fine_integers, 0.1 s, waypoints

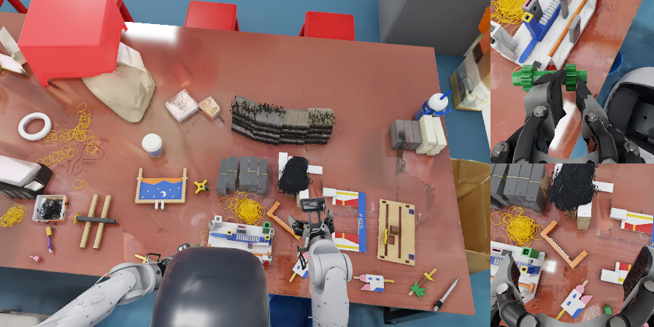R 459 -235 239, 79 13 -59, 16 -99 -1, 121. L 294 107 127, 38 -73 -57, -90 -44 -3, 10. Camera 58 -50 1396, 44 2 -90, 8 -100 1
45905,-23538,23896,-27276,-2186,-13769,12060,29381,10739,12680,20587,-13086,10975,1001

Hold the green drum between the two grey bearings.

45904,-23538,23895,-27276,-2186,-13769,12060,31338,6128,13671,19296,-14727,10377,0
